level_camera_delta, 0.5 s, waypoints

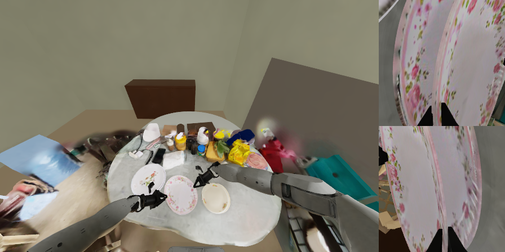R 40 816 303, -74 58 -34, 52 82 24, 5. L -160 825 237, 73 60 32, 54 -80 25, 6. Base. Camera 880, 0 64 77, 100 0 0

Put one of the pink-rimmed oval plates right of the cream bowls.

R563492495498507506495 L560495506503506495494 B500500501
